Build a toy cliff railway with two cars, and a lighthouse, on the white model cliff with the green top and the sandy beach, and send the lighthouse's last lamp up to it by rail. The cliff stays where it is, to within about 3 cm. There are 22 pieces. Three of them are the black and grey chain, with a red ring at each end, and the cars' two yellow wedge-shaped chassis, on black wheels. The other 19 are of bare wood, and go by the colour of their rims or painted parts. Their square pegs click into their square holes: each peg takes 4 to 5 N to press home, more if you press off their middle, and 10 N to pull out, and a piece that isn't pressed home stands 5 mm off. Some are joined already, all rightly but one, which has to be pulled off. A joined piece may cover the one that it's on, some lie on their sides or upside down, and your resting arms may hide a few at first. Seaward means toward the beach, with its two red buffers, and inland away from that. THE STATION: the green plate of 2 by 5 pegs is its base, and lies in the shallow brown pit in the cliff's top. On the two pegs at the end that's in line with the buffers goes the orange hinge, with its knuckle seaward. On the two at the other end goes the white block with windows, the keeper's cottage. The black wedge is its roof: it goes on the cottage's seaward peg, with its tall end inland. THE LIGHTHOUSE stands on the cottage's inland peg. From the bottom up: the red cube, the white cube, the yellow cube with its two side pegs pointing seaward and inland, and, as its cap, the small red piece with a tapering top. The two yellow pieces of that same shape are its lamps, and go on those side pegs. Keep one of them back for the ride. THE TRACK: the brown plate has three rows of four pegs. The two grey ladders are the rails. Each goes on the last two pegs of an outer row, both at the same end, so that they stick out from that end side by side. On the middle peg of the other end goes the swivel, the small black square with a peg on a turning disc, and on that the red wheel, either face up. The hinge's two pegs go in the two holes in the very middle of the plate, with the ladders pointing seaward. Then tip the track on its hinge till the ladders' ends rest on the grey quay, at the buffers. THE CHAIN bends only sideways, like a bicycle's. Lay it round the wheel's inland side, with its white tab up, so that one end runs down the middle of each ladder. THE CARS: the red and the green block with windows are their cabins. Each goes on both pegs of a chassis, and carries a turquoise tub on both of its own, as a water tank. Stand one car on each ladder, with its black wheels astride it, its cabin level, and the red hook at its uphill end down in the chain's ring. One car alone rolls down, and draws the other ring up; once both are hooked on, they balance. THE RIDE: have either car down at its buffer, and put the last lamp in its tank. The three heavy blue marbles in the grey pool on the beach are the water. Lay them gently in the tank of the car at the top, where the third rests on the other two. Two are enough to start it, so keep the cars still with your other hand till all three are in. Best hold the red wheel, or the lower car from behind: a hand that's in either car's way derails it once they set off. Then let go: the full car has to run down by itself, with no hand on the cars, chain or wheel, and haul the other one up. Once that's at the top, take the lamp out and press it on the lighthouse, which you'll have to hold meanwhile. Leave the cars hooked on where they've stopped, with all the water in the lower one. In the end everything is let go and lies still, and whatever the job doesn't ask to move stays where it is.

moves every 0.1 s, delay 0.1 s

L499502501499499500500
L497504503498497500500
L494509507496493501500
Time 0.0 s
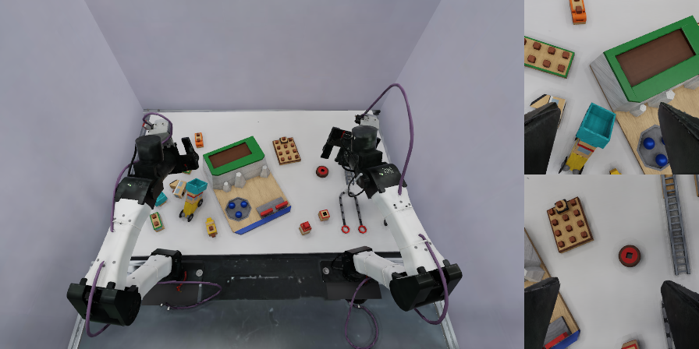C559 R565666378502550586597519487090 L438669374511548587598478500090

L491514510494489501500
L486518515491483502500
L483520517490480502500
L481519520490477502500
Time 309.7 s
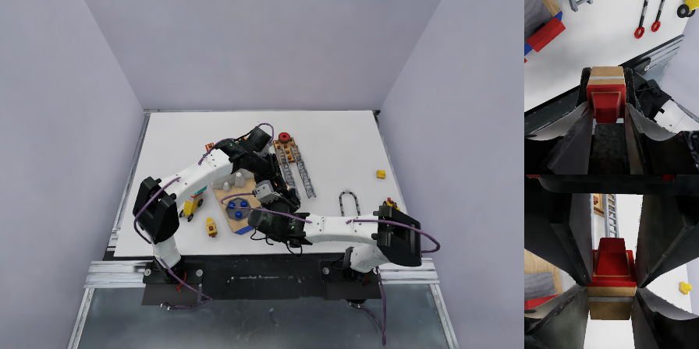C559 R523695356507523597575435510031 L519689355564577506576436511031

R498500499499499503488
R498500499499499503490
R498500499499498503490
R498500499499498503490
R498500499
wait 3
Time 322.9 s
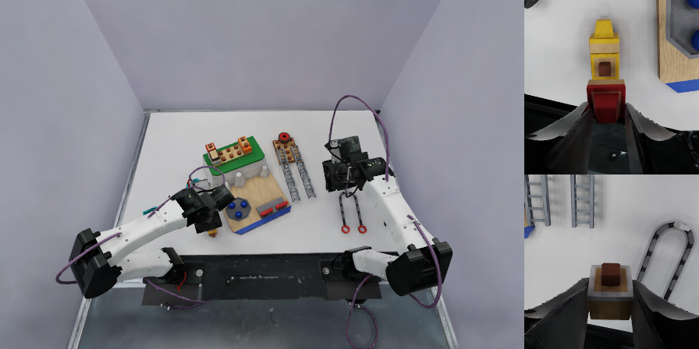C559 R563693360489588547597499525031 L457711330489593534595500533031

L498501499
L498501499
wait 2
L500503500
L500504501500500499490
L500508503501500499490
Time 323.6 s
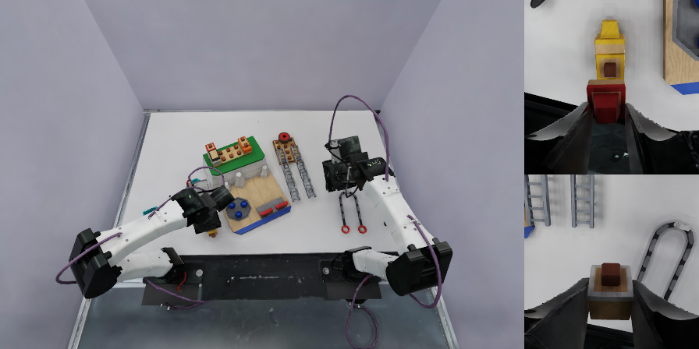C559 R563693360489588547597499525031 L456711329487593534594501533031

L502509505502500497490
L504508506503501497490
L505507509504501496490
L506506510504501496490
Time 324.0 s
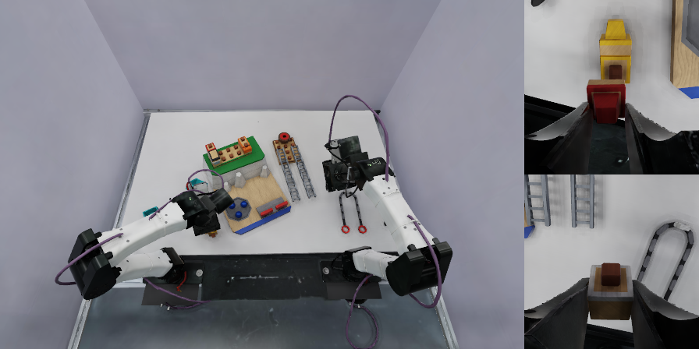C559 R563693360489588547597499525031 L455714329487593534594501533031

L505507511504501496490
L505504509503501496490
L505504509503501497490
L506503508503502497490
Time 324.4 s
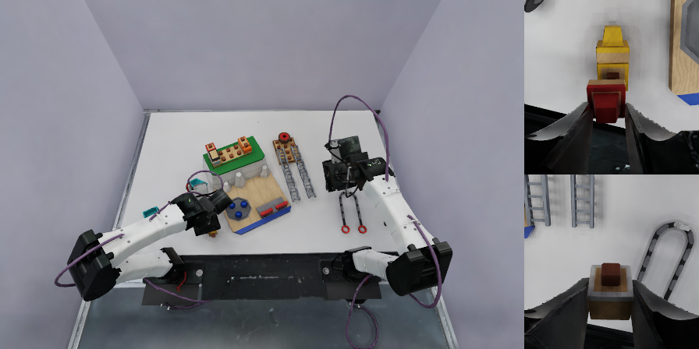C559 R563693360489588547597499525031 L455716330488593535594499534031

L505503507503502497490
L504502506502502498490
L504500506502501498490
L504499506502501498490
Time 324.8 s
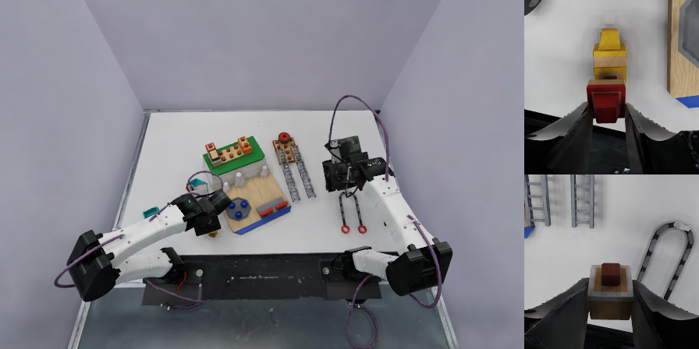C559 R563693360489588547597499525031 L455717330489593536594498533031

L504499505
L504499505
L504499505
L503499505
L504499505
L504499505
L504499505
L503499505
L504499505
L503499504
L502499504
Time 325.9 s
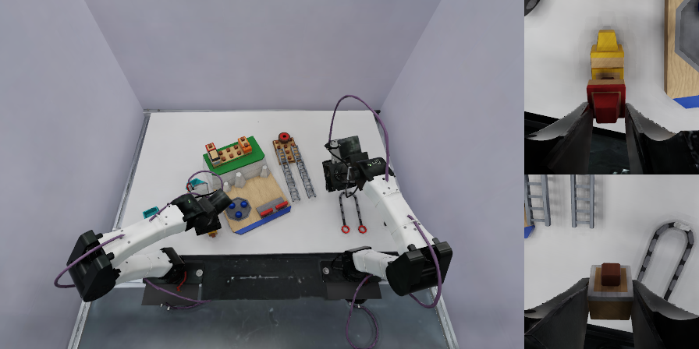C559 R563693360489588547597499525031 L456717331490592537594497533031

L502499503
L502499503
L502499503
L502499503
L502499503
L502499503
L502499502
L501500501
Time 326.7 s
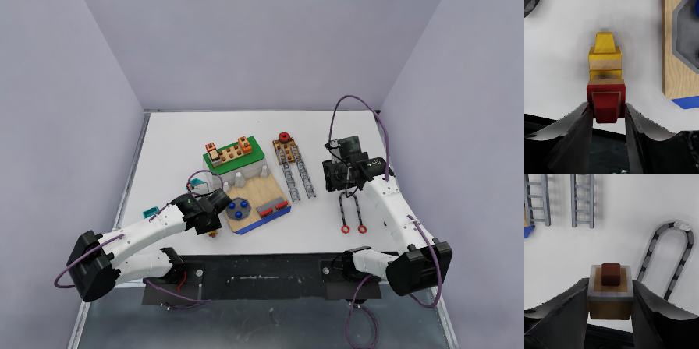C559 R563693360489588547597499525031 L456717331491592538594496533031

L501500501
hold
hold
L500500501
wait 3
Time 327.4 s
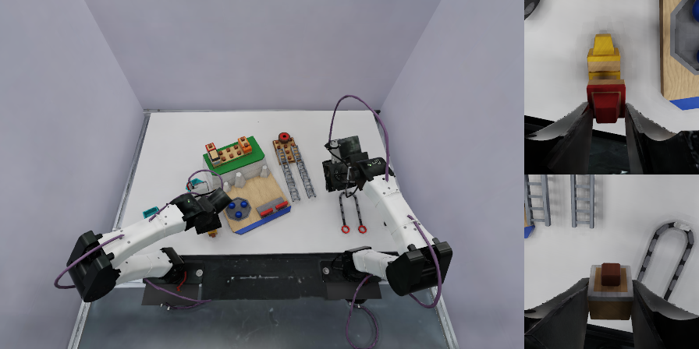C559 R563693360489588547597499525031 L456717332491592538594496533031

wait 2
L500502500499500501490
L499504499498500502490
L498507498497500503490
L497509498496500505490
L497511498495500505490
L497510498495500505490
